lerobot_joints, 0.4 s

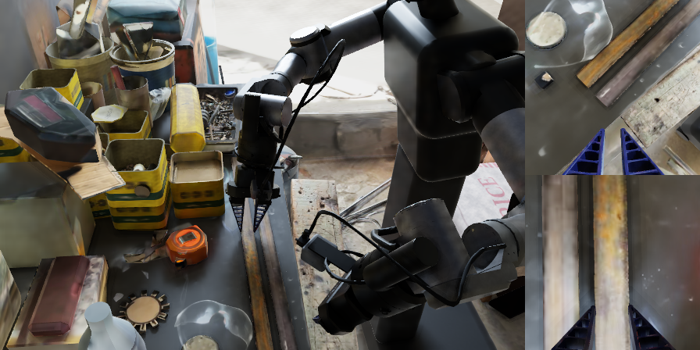R joints -86 -9 65 -55 -74 63 -123, 441 164 19, 12 43 -89, 99 5 16, 31. L joints 5 72 33 -82 98 87 148, 338 499 129, 42 -39 -82, -66 -75 2, 16. Camera 471 980 784, -6 -80 -60, -100 8 0
{"right_j1.pos": -85.6, "right_j2.pos": -9.2, "right_j3.pos": 64.7, "right_j4.pos": -54.9, "right_j5.pos": -74.3, "right_j6.pos": 62.6, "right_j7.pos": -122.9, "right_grip.pos": 30, "left_j1.pos": 5.5, "left_j2.pos": 71.8, "left_j3.pos": 32.7, "left_j4.pos": -81.5, "left_j5.pos": 98.4, "left_j6.pos": 86.9, "left_j7.pos": 148.1, "left_grip.pos": 16}

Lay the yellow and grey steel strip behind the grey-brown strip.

{"right_j1.pos": -87.4, "right_j2.pos": -9.5, "right_j3.pos": 69.2, "right_j4.pos": -54.2, "right_j5.pos": -78.2, "right_j6.pos": 59.9, "right_j7.pos": -122.5, "right_grip.pos": 0, "left_j1.pos": 5.5, "left_j2.pos": 71.8, "left_j3.pos": 32.7, "left_j4.pos": -81.5, "left_j5.pos": 98.4, "left_j6.pos": 86.9, "left_j7.pos": 148.1, "left_grip.pos": 15}
